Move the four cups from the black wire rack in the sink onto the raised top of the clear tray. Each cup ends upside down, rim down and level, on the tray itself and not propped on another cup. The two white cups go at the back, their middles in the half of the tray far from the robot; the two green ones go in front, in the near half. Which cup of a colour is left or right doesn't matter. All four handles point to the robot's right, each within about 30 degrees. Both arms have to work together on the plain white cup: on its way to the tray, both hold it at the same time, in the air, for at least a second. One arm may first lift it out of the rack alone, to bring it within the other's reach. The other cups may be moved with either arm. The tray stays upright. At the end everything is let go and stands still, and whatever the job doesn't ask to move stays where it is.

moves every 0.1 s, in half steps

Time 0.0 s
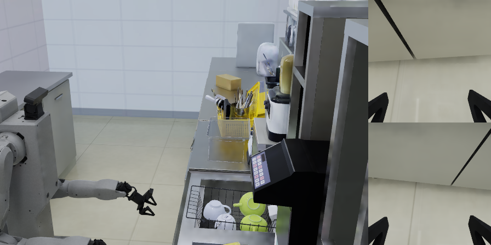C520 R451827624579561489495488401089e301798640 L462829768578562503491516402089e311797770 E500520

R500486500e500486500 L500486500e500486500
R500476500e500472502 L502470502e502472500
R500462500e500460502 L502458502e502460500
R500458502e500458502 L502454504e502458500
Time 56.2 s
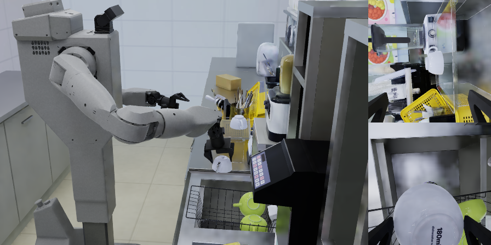C520 R544692650521594526597483483077e461623558 L509675772586514451488599507089e353667801 E500555

R521418645500472496490
R537424646502472494490e586480589
R549430643502472494490e584480599
R561444641502472494490
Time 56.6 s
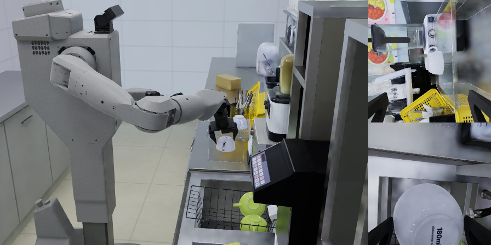C520 R551680676517594530598482501077e476619574 L509675772586514451488599507089e353667801 E500555

R567446644502472496490
R575448650502470496490e581472639
R580446659502468496490e576474656
R574454664502468494490e568480664
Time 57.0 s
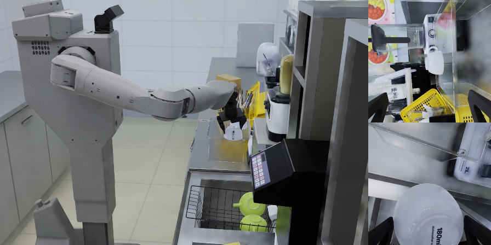C520 R562675696513594533597481516077e488617593 L509675772586514451488599507089e353667801 E500555

R568462668502468494490e559484673
R556472663502470496490e547488671
R550480657500472496490e537492670
R543484640500476496490e526494655
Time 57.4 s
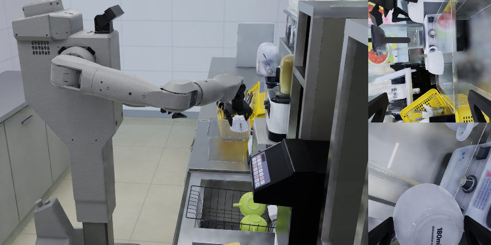C520 R570674716510593534593479529077e495616614 L509675772586514451488599507089e353667801 E500555

R534488626502478498490e517496643
R522502597502484498490e509502610
R512514569502492498490e501510578
R502518534
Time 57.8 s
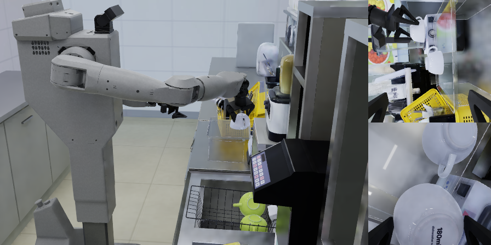C520 R574675732508593536590478537077e496617632 L509675772586514452488599507089e353667801 E500555

R499520510
R506512498
R508502500
R506492504
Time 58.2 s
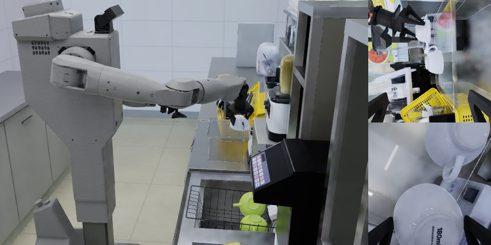C520 R574679732508593535591479536077e496619633 L509675773586514452488599507089e352667801 E500555

R502490504
R500490506
R502490504
R502490504
R500492504
R500492504
R500492502
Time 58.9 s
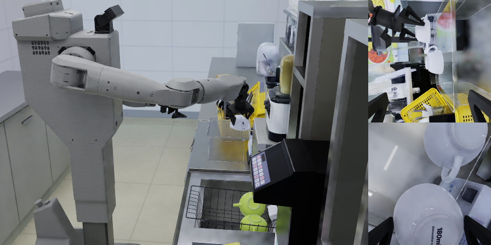C520 R574679732508593536591478536077e496619633 L509675773586514452488599507089e352667801 E500555

R502494502
R502494500
hold
hold
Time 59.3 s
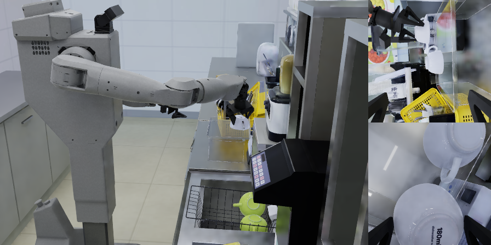C520 R574678732508593536590478536077e496619634 L509675773586514452488599507089e352667801 E500555

hold
R498510504
R494524508500498500490
R493532510
R491534511
R492524506
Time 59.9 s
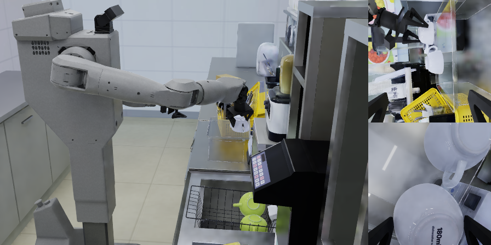C520 R574683734508593536590477537077e496621635 L509675773586514452488599507089e352667801 E500555

R496518502
R498516500
R500514500
R496518500
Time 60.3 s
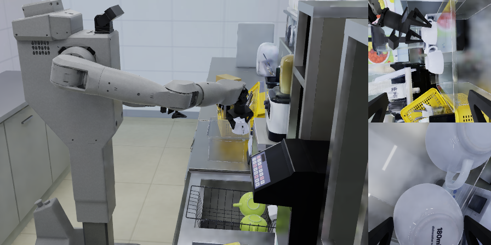C520 R574685734509593536590477537077e495623636 L509675773586514452488599507089e352667801 E500555

R496518502e492518508
R496520502e493518510
R492518504
R492510502
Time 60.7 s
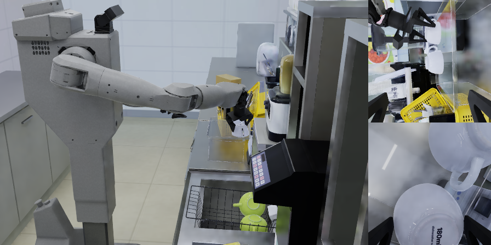C520 R574688734509593535590477537077e494625637 L509675773586514452488599507089e352667801 E500555

R496504502
hold
hold
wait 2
R498498502500500502514
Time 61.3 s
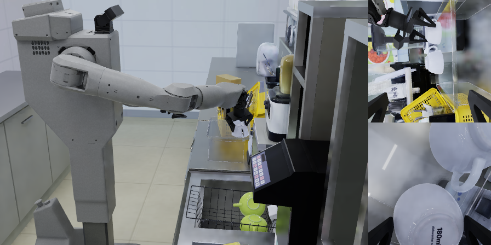C520 R574689734509593536590477537077e494625637 L509675773586514452488599507089e352667801 E500555

R498498500500500502513
R498496500500500502512
hold
R500478494
